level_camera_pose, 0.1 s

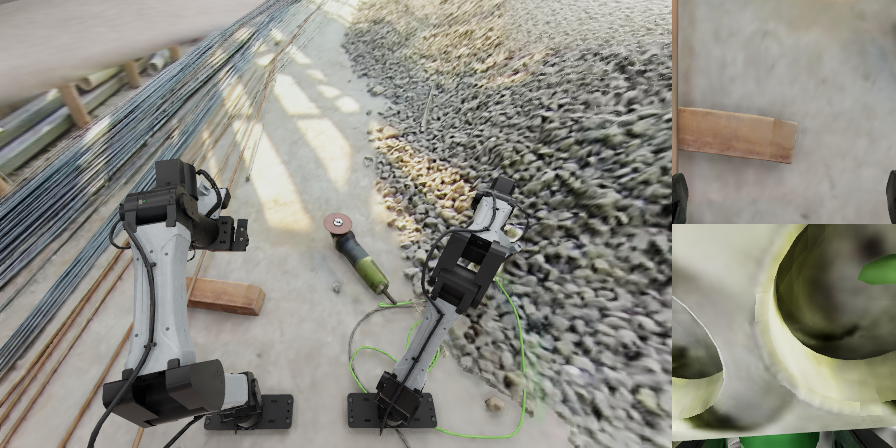R 414 720 558, 25 92 29, -80 37 -47, 50. L -264 515 405, 1 89 46, 100 -1 -1, 98. Camera 821, -2 75 66, 100 3 0
R604680390525592529420537453050 L434629351501589546600499499098

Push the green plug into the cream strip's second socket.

R604681390525592530420537453049
